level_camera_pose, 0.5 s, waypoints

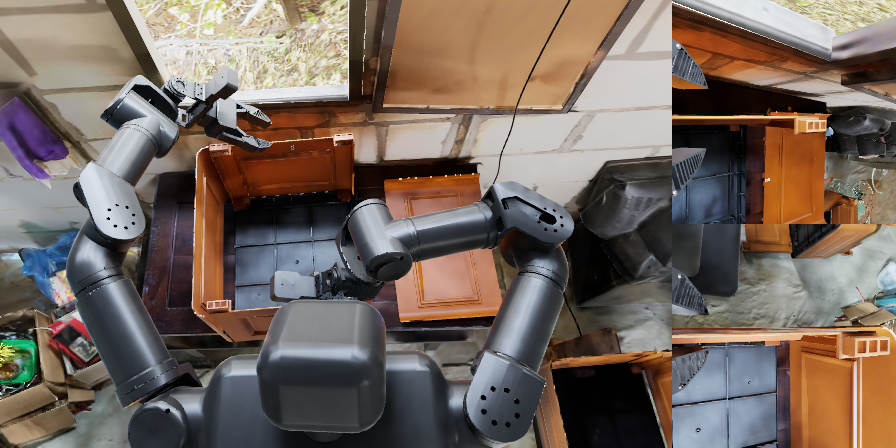R -105 1057 259, -51 86 -2, -7 -1 100, 27. L -178 996 650, 72 69 6, 8 0 -100, 50. Camera 1318, -2 92 40, 100 2 0
R474764315449586498493499600027 L455749412572569506508500400050

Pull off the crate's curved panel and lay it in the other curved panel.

R474763314450587497493500600036
